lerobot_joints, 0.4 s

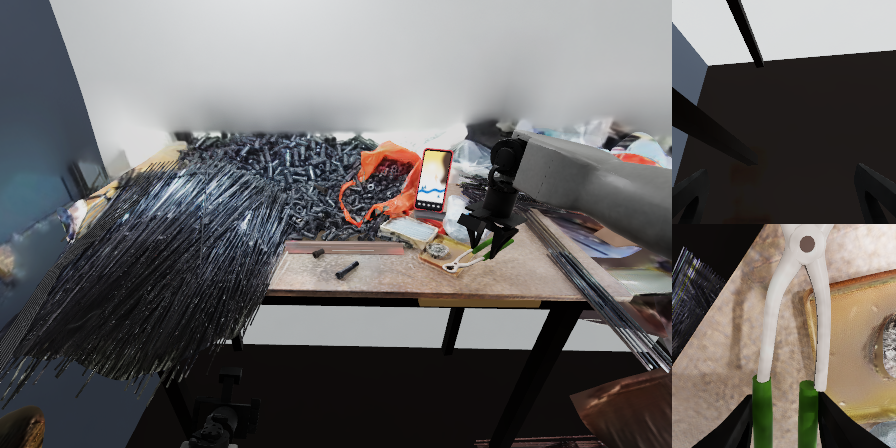R joints -90 -39 91 61 -6 14 91, 742 -265 58, -7 8 -99, 80 60 -1, 40. L joints -5 8 1 -95 -1 38 -1, 599 301 -276, 78 11 -61, 2 -99 -16, 89. Torso joints -432. Base. Camera 151 58 480, 86 0 -52, 0 -100 0
{"right_j1.pos": -90.2, "right_j2.pos": -38.9, "right_j3.pos": 91.1, "right_j4.pos": 61.4, "right_j5.pos": -6.1, "right_j6.pos": 14.4, "right_j7.pos": 91.1, "right_grip.pos": 44, "left_j1.pos": -5.4, "left_j2.pos": 7.9, "left_j3.pos": 1.0, "left_j4.pos": -95.3, "left_j5.pos": -0.8, "left_j6.pos": 38.2, "left_j7.pos": -1.1, "left_grip.pos": 99, "t1.pos": -431.7, "forward.pos": 0.0, "left.pos": 0.0, "turn_left.pos": 0.0}

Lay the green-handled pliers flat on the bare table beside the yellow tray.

{"right_j1.pos": -89.9, "right_j2.pos": -36.4, "right_j3.pos": 91.8, "right_j4.pos": 48.4, "right_j5.pos": -7.0, "right_j6.pos": 36.1, "right_j7.pos": 92.6, "right_grip.pos": 0, "left_j1.pos": -5.4, "left_j2.pos": 7.9, "left_j3.pos": 1.0, "left_j4.pos": -95.3, "left_j5.pos": -0.8, "left_j6.pos": 38.2, "left_j7.pos": -1.1, "left_grip.pos": 99, "t1.pos": -431.7, "forward.pos": -0.1, "left.pos": -0.3, "turn_left.pos": 0.0}
